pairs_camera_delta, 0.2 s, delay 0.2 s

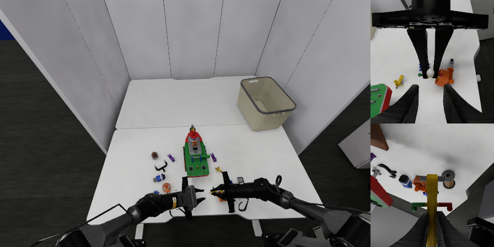R 133 312 756, -72 30 62, 12 94 -31, 9. L 69 306 712, 84 7 54, 12 94 -31, 26. Camera 929, -3 -65 -76

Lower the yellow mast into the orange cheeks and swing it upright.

R: position x=-2 y=-4 z=-4 rotation rx=+0.5 ry=-0.6 rz=+0.5 grip=-9 | L: position x=+0 y=+0 z=+0 grip=+1
